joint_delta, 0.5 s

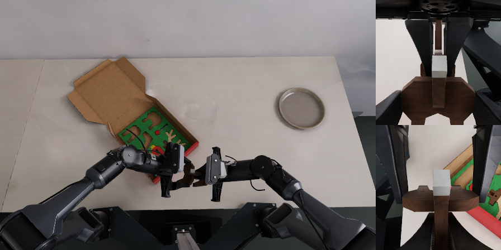R joints 26 67 -33 64 45 -92, 139 -44 188, 4 79 -61, 100 -8 -4, 10. L joints -42 81 -48 -59 49 88, 142 -8 200, -9 -73 -67, -100 9 4, 70. Camera 7 -11 956, 37 -1 -93, -2 -100 0

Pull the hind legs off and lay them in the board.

R470479485471540524490 L525496535492501542460
